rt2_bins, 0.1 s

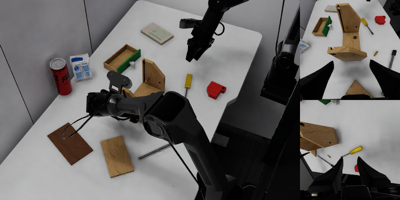R 296 -189 113, 20 41 -89, -27 -85 -45, 34. L 402 106 97, 0 -65 -76, -100 4 -3, 99. Camera -14 731 1023, 30 -57 -77, -89 -46 0

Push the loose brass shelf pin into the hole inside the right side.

0 128 129 130 125 117 138 165 119 135 128 140 123 120 0
